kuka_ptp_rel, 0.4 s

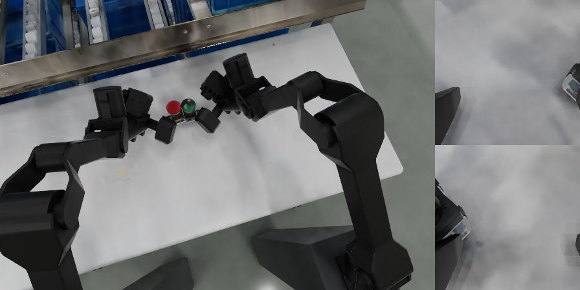R joints 12 144 75 18 -20 -22, 499 -79 25, 51 46 -73, 66 -75 -2, 85. L joints -13 142 75 18 20 21, 501 76 32, 52 -46 -72, -65 -76 1, 85. Camera 148 4 746, 28 -9 -95, -28 -96 1

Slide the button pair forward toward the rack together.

R: PTP_REL {A1 -0.21, A2 0.93, A3 2.09, A4 -1.20, A5 -0.14, A6 -0.17}
R: GRIP(85.9)
L: PTP_REL {A1 0.14, A2 0.98, A3 2.06, A4 -1.09, A5 0.09, A6 0.10}
L: GRIP(86.0)
